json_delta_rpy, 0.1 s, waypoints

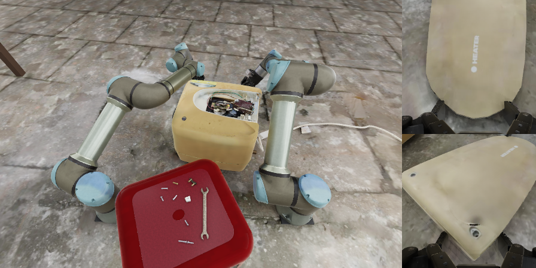R 740 -252 25, -15 55 -82, 96 27 0, 70. L 800 12 14, -19 -43 -88, -91 40 0, 80. Camera -271 1 888, 61 1 -79, 1 -100 -1

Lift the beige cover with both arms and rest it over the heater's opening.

{"right": {"position": {"x": -0.7, "y": 3.3, "z": -2.8}, "rotation": {"roll": 0.2, "pitch": 0.7, "yaw": -0.1}, "grip": 0.79}, "left": {"position": {"x": -0.8, "y": -4.7, "z": -0.2}, "rotation": {"roll": -0.4, "pitch": 0.5, "yaw": -1.1}}}
